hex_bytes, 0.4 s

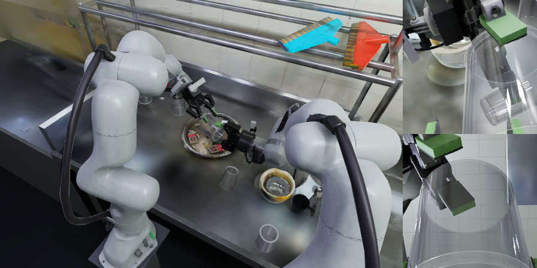R 60 736 797, -87 -7 48, -6 100 2, 82. L 42 718 869, 65 48 -59, -72 14 -67, 50. Camera 984, 0 69 73, 100 0 0

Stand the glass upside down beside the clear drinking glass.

71F88C6FF5D281186384A6BC7F25F08B37C87346E1
